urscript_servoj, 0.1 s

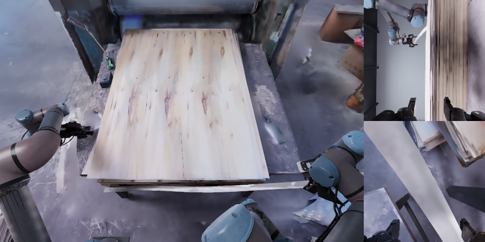R joints 33 -115 129 -103 -92 -116, 268 -509 190, -3 0 -100, -87 50 3, 88. L joints 118 -30 57 -28 -152 91, 576 513 99, 1 -100 0, 0 0 -100, 44. Camera 8 6 1016, 56 1 -83, -1 -100 -1
servoj([0.5840, -2.0062, 2.2531, -1.8017, -1.6060, -2.0268]) # right
rq_move(0) # right
servoj([2.0536, -0.5165, 0.9978, -0.4824, -2.6607, 1.5814]) # left
rq_move(126) # left

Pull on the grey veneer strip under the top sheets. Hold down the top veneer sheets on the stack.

servoj([0.5861, -2.0057, 2.2559, -1.8008, -1.6067, -2.0258]) # right
rq_move(118) # right
servoj([2.0536, -0.5198, 0.9989, -0.4831, -2.6607, 1.5810]) # left
rq_move(128) # left
